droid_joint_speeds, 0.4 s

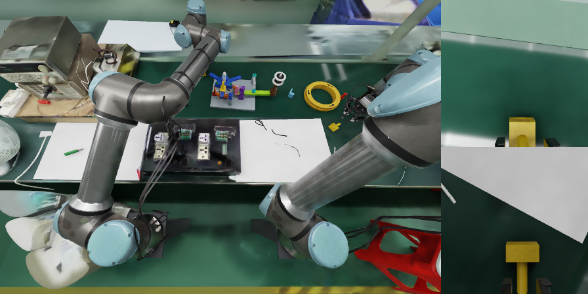R joints 46 -65 96 -112 -88 15, 507 -600 68, -9 14 -99, 86 51 0, 24. L joints 68 -26 33 -97 -90 -209, 856 105 39, 0 0 -100, 12 -99 0, 36. Camera 76 1 753, 38 0 -93, 1 -100 0

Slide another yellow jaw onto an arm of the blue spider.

[0.00, 0.00, 0.00, 0.00, 0.00, 0.00, 0.72, 0.00, 0.02, 0.00, -0.02, 0.00, 0.00, 0.58]
